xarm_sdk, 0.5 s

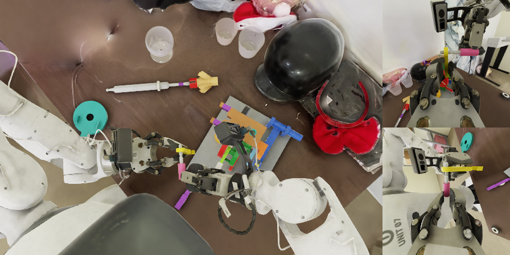R 243 50 318, -42 76 -50, 42 -32 -85, 12. L 277 95 281, 70 -65 28, -67 -74 -4, 7. Camera 203 -3 1264, 13 12 -98, 69 -72 0
right.set_servo_cartesian([243.3, 49.8, 317.9, -120.3, -10.6, 35.2])
right.set_gripper_position(87)
left.set_servo_cartesian([276.7, 95.5, 280.5, -7.6, -73.4, 144.9])
left.set_gripper_position(51)

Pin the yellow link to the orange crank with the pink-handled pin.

right.set_servo_cartesian([243.2, 49.8, 317.6, -120.3, -10.6, 35.2])
right.set_gripper_position(0)
left.set_servo_cartesian([276.6, 95.4, 280.5, -7.3, -73.4, 144.6])
left.set_gripper_position(157)
